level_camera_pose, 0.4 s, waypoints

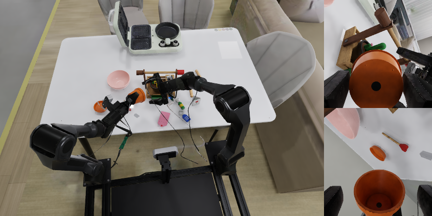R -71 745 516, -86 51 8, 32 64 -70, 82. L -144 740 476, 48 26 84, 50 -86 -2, 58. Camera 885, -1 87 50, 100 1 0
R482686379414551508532564430082 L464685369548526584550414498058

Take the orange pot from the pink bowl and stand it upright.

R481683375412547502532564430083 L464685369548526584550414498047
